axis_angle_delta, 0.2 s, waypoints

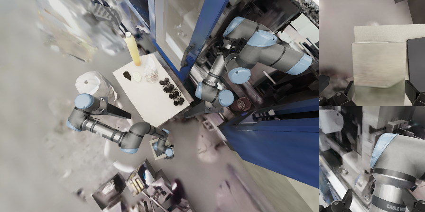R 259 -428 1520, 81 -21 -54, -18 -98 11, 88. L -425 -111 640, 0 0 -100, -28 96 0, 88. Camera -197 -26 2188, 17 0 -99, -2 -100 0

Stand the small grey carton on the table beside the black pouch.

left position: 0.2 -0.1 -0.1; rotation: 0.37 -0.93 0.05 0.1; gripper: 8.4
